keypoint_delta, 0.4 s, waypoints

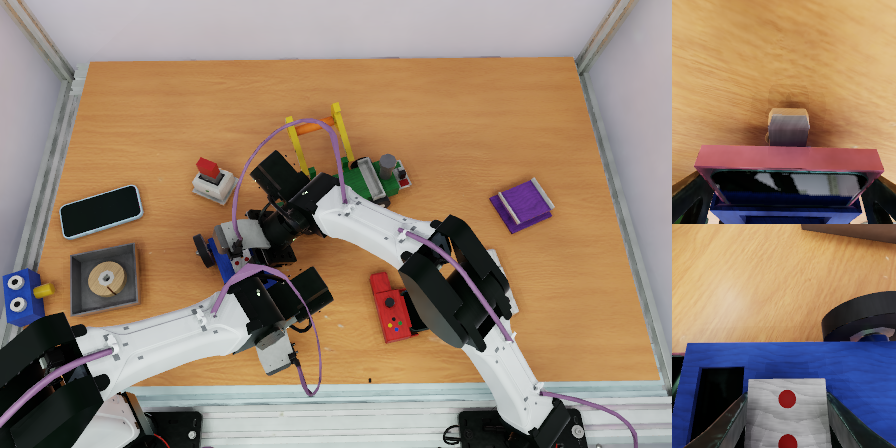R -159 807 279, -68 67 -29, -41 -2 91, 36. L -124 822 200, -17 92 35, -91 -1 -42, 76. Camera 863, 1 92 40, 100 -1 0

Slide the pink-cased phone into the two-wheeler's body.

R503498499501504506504503497 L502501500507501502499499497
